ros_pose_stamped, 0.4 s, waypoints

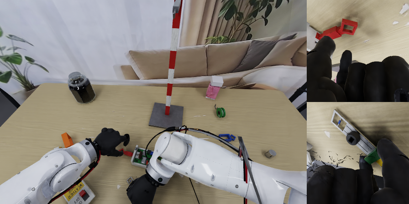R 251 44 13, -5 -4 -100, 62 -78 0, 26, tips 10 -130 203, 19 -156 192, -4 -128 129, 4 -129 100, 23 -132 101. L 416 123 53, -14 -48 -86, 97 -24 -2, 24, tips -13 144 194, -2 168 186, -21 139 96, -6 135 87, 10 128 81. Camera 161 -12 621, 68 1 -74, 0 -100 -1
right_pose: {position: {x: 0.2515, y: 0.0437, z: 0.0126}, orientation: {x: 0.944, y: 0.328, z: -0.031, w: 0.011}}
right_gripper: {position: 0.0263}
right_thumb: {thumb_x: 0.0096, thumb_y: -0.1297, thumb_z: 0.2029}
right_index: {index_x: 0.0187, index_y: -0.1562, index_z: 0.1923}
right_middle: {middle_x: -0.0041, middle_y: -0.1282, middle_z: 0.1286}
right_ring: {ring_x: 0.0044, ring_y: -0.1286, ring_z: 0.1002}
right_little: {little_x: 0.0234, little_y: -0.1318, little_z: 0.1012}
left_pose: {position: {x: 0.4159, y: 0.1230, z: 0.0532}, orientation: {x: 0.760, y: 0.595, z: -0.210, w: 0.154}}
left_gripper: {position: 0.0240}
left_thumb: {thumb_x: -0.0132, thumb_y: 0.1443, thumb_z: 0.1937}
left_index: {index_x: -0.0025, index_y: 0.1683, index_z: 0.1856}
left_middle: {middle_x: -0.0207, middle_y: 0.1386, middle_z: 0.0961}
left_ring: {ring_x: -0.0059, ring_y: 0.1350, ring_z: 0.0869}
left_little: {little_x: 0.0104, little_y: 0.1277, little_z: 0.0807}

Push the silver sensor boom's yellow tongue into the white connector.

right_pose: {position: {x: 0.2548, y: 0.0451, z: 0.0159}, orientation: {x: 0.944, y: 0.328, z: -0.032, w: 0.014}}
right_gripper: {position: 0.0399}
right_thumb: {thumb_x: 0.0064, thumb_y: -0.1258, thumb_z: 0.2050}
right_index: {index_x: 0.0166, index_y: -0.1620, index_z: 0.1959}
left_pose: {position: {x: 0.4045, y: 0.1307, z: 0.0539}, orientation: {x: 0.772, y: 0.578, z: -0.215, w: 0.152}}
left_gripper: {position: 0.0374}
left_thumb: {thumb_x: -0.0182, thumb_y: 0.1388, thumb_z: 0.1963}
left_index: {index_x: -0.0055, index_y: 0.1744, index_z: 0.1890}
